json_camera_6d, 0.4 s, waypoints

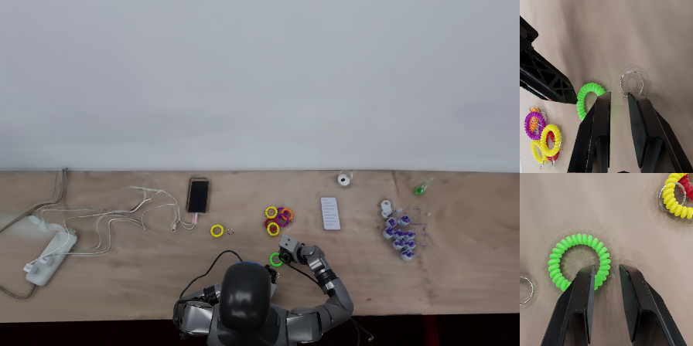R 87 309 1203, -60 19 78, 45 -72 52, 19. L 46 371 1162, 68 12 73, -40 89 23, 14. Camera 1211, 2 -52 -85
{"right": {"position": [0.087, 0.309, 1.203], "rotation": [-0.662, -0.664, -0.348, 0.453, -0.724, 0.520], "gripper": 0.019}, "left": {"position": [0.046, 0.371, 1.162], "rotation": [0.618, 0.448, -0.646, -0.402, 0.886, 0.230], "gripper": 0.014}}

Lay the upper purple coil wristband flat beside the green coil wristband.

{"right": {"position": [0.107, 0.251, 1.204], "rotation": [-0.482, -0.848, -0.222, 0.752, -0.530, 0.393], "gripper": 0.019}, "left": {"position": [-0.022, 0.303, 1.143], "rotation": [0.616, 0.055, -0.785, -0.153, 0.987, -0.051], "gripper": 0.014}}
